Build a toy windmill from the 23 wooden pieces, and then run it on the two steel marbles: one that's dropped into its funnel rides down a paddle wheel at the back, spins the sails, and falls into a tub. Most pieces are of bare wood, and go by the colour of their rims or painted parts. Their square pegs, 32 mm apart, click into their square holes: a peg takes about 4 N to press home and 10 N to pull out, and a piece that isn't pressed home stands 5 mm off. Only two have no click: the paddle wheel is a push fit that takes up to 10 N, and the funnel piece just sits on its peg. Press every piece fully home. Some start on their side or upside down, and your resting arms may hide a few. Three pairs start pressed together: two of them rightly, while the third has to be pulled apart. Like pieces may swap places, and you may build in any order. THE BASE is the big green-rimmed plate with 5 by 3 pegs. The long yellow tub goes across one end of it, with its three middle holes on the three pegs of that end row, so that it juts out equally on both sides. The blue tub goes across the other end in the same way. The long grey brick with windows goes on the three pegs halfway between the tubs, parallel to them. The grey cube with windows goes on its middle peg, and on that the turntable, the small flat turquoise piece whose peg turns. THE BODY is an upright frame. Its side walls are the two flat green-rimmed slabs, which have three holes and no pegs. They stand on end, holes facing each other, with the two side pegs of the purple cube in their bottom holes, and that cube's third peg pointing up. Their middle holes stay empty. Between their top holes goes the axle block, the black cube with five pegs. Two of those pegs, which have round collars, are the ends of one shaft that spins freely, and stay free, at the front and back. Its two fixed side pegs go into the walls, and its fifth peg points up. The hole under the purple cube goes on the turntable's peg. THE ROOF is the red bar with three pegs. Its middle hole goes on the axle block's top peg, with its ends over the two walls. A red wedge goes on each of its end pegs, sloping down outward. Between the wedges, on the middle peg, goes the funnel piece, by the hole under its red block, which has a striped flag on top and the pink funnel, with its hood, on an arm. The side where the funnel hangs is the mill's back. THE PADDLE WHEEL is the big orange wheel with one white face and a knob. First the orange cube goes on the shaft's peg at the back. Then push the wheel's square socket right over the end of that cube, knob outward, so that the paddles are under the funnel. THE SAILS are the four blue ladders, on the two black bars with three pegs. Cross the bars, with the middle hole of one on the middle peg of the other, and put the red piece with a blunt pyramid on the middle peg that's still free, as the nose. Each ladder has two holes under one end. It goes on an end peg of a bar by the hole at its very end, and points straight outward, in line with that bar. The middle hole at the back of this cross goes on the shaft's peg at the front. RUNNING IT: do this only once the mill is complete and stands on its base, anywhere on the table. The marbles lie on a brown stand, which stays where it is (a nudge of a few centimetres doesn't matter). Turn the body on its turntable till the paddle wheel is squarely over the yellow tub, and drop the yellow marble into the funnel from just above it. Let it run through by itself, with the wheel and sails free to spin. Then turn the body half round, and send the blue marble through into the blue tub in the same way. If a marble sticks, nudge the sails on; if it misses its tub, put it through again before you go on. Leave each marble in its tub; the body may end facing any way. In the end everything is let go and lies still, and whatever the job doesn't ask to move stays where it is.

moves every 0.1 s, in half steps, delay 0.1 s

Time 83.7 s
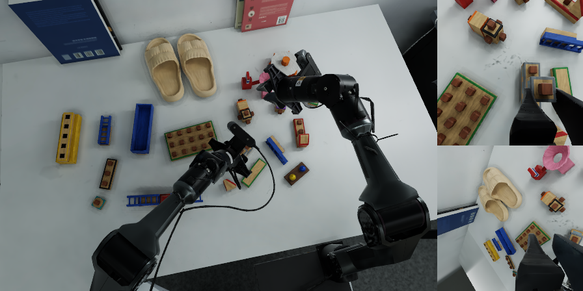C573 R529678340450578537558562447027 L516717308536586537571500430031

hold
hold
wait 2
L497500503500498497490
L493500504
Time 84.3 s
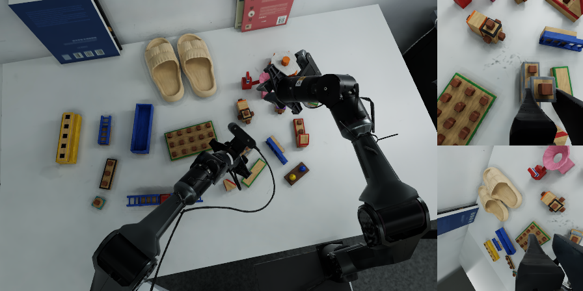C573 R529678340450578537558562447027 L516718307536586537571500430031

L493500504
L494498503
L497496503
L497494503
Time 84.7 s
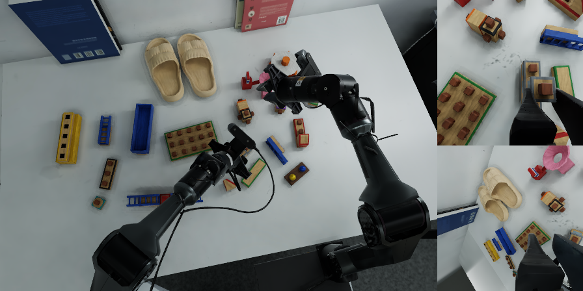C573 R529678340450578537558562447027 L516718307536586537571500430031

L496494504
L496494504
L497494503
L499494501
hold
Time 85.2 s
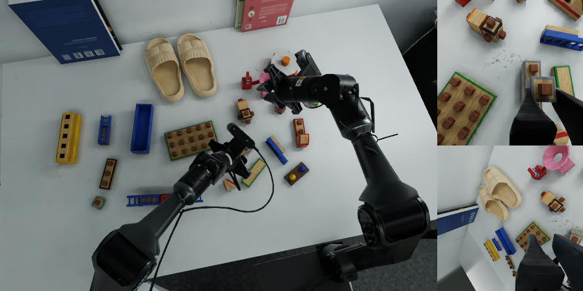C573 R529678340450578537558562447027 L516718307536586537571500430031

hold
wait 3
L500506500
L500512500
L500512500
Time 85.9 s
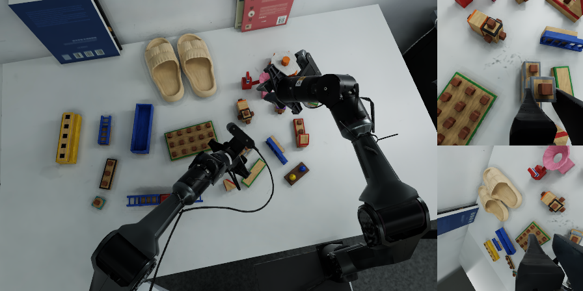C573 R529678340450578537558562447027 L516718307537585537571500430031

L501512501
L500514500
L500516500
L503520500499502504490
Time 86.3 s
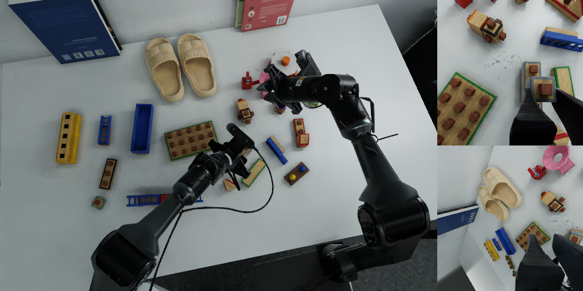C573 R529678340450578537558562447027 L516718308537585538571500430031

L506524500
L500538494493502507490
L491550489490502510490
L491548486490502510490
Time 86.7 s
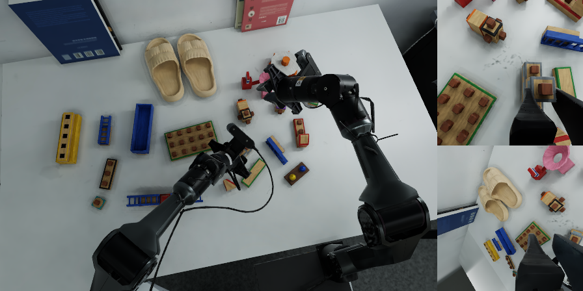C573 R529678340450578537558562447027 L516719308537585538571500430031

L488548483489502512490
L484556479488502513490
L484560477486504515490
L482564475484504515490
L479568472482504516490
L478570471482502516490
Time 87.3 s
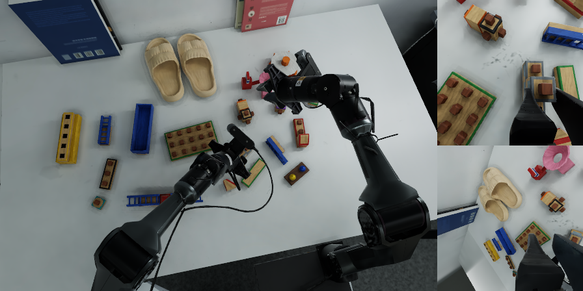C573 R529678340450578537558562447027 L516721308537585537571500430031

L478574468481502518490
L476578467479502519490
L476576467481502518490
L476576467481504518490
L476576467481504518490
L476574467481504518490
L476576467481502518490
L476576467481502518490
L476576467481502518490
L476574467481504518490
L476574467481504518490
L476574467481504518490
L476576467481502518490
L476574467481502518490
L476574467481502518490
L476576467481504518490
L500500500500500500490
hold
L497512494
L497512494
L499506499499500501490
L500500500503500500490
L496518493497502503490
L490538485492502509490
L490540485492502509490
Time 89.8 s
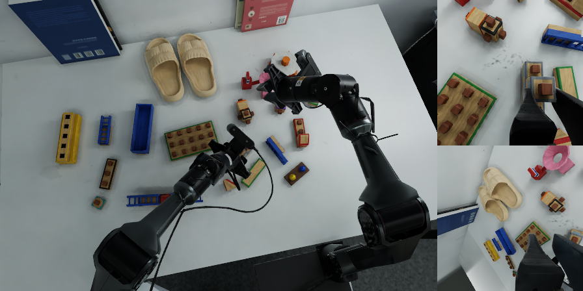C573 R529678340450578537558562447027 L516720308537585538571500430031

L485550481488500510490
L482560475485502513490
L478566471484502515490
L478572468482502516490
L475574466479502516490
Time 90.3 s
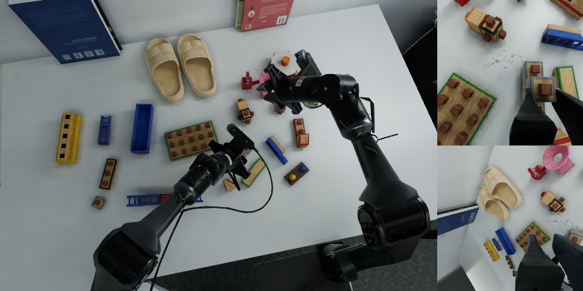C573 R529678340450578537558562447027 L516720308537585538571500430031

L475576466478502518490
L473578464478502518490
L473580461477502519490
L470584459477502519490
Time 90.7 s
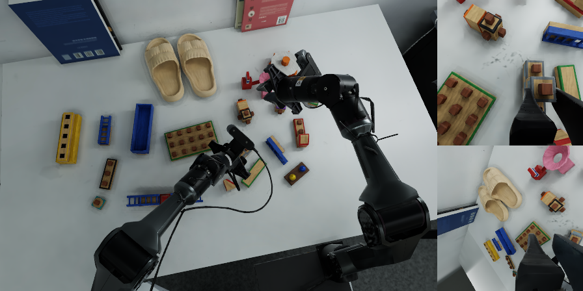C573 R529678340450578537558562447027 L516721308537585537571500430031

L472584460477502519490
L472584460477502519490
L472582460477502519490
L472582460477502519490
L472582460477502519490
L472582460477502519490
L472584460477502519490
L472578463478502518490
L472578463478502518490
L472578463478502518490
L472578463478502518490
L472576463478502518490
L475576463478502518490
L475576463478502518490
L472578463478502518490
L472578463478502518490
L472578463478502518490
L500500500500500500490
hold
L496512496
L496514493
L499504499499500501490
L501494501501500499490
L501496501500500500517
L501498501500500500517
L501496501500500500511
L502490504
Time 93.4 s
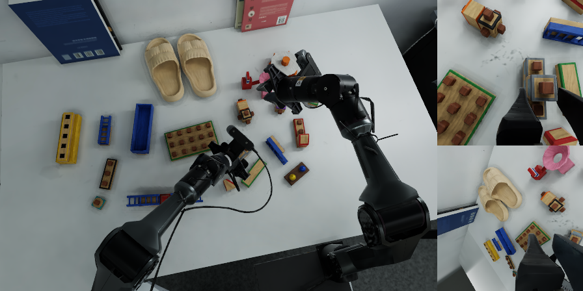C573 R529678340450578537558562447027 L516723307536586536571500429046

L503486506
L504486507
L491444497
L478404485
L481414488
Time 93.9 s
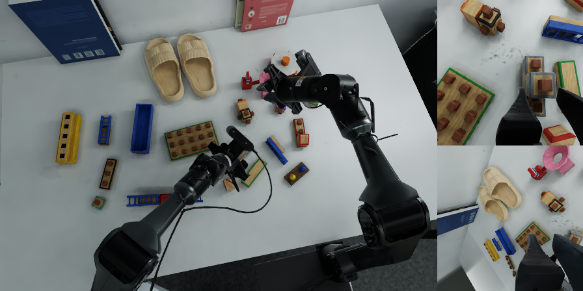C573 R529678340450578537558562447027 L515720306536586535571499429047

L490444496
L496476502
L497488503
L499486504
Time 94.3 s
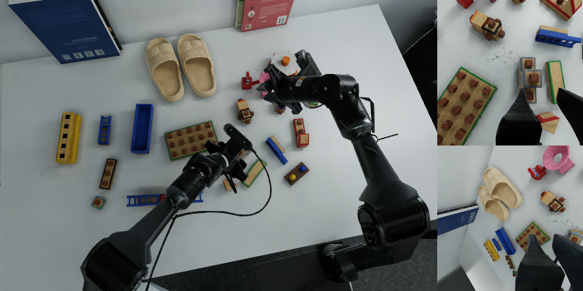C573 R529678340450578537558562447027 L514713304537586535570499429047

L499488504
L499490504
L502492504
L503494503
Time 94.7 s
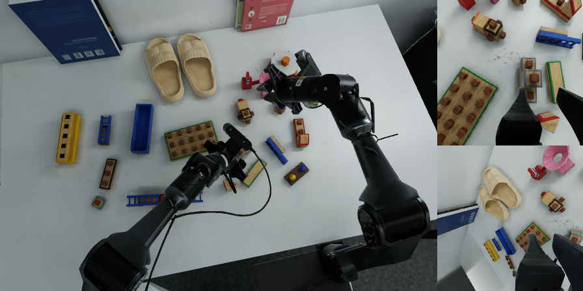C573 R529678340450578537558562447027 L513712305537586536571500429047

hold
hold
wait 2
L475504518499492501506
L450506536494484503506
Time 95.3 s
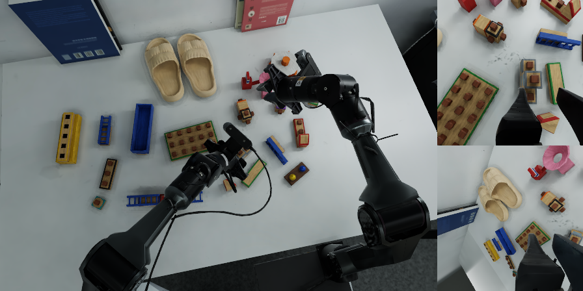C573 R529678340450578537558562447027 L513711305537585537571500430048

L432508549493478504500
L425512551492476506506
L425520548489478506506
L425522542489478506500
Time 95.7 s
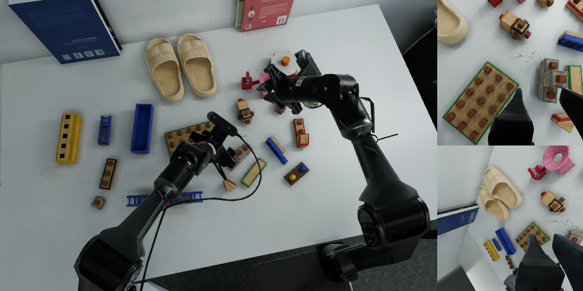C573 R529678340450578537558562447027 L504710312532586539578500437055

L423522538489478506506
L422520537489476506505
L422522537489476506500
L419522534487476505506
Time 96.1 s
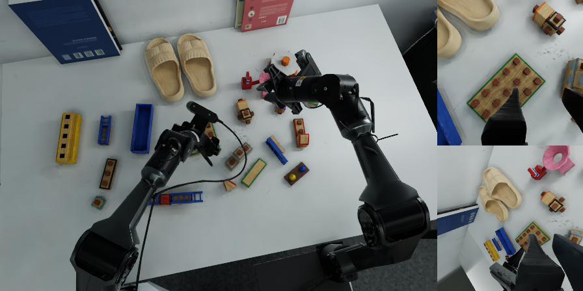C573 R529678340450578537558562447027 L490711320523589539586499450063

L418522530487478505506
L417520527487478505500
L417520524487478505505
L414520521487476505505
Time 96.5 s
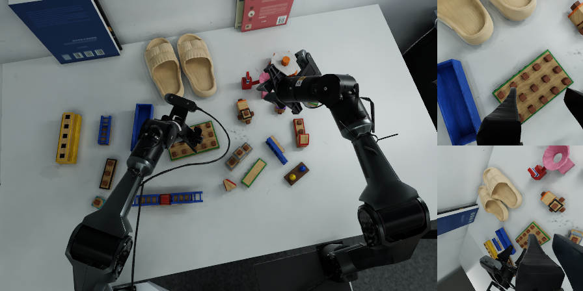C573 R529678340450578537558562447027 L476712326517592537593498462069

L414520519487476505500
L414520516487476505500
L414520513487476505500
L420518510489478503500
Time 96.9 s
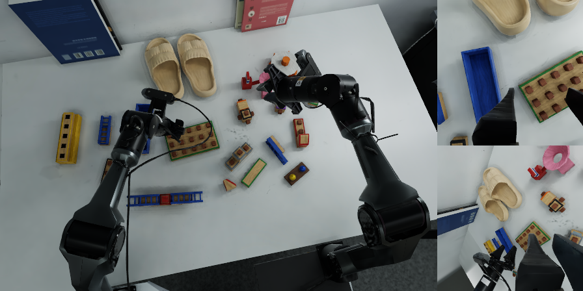C573 R529678340450578537558562447027 L461713330510594534597499476073

L442518506490484502500
L452516502492488503500
L458516501492488503500
L462516500493490502500
